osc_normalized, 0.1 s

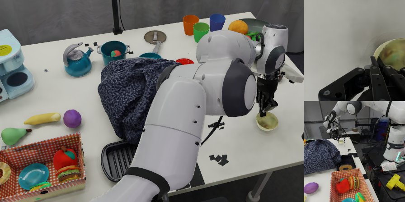R 448 -561 49, -25 -1 -97, -97 1 25, 4. Camera -175 33 965, 64 -17 -75, -25 -97 0

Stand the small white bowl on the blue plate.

[-0.006, 0.072, 0.045, 0.001, -0.004, -0.041, 1.00]
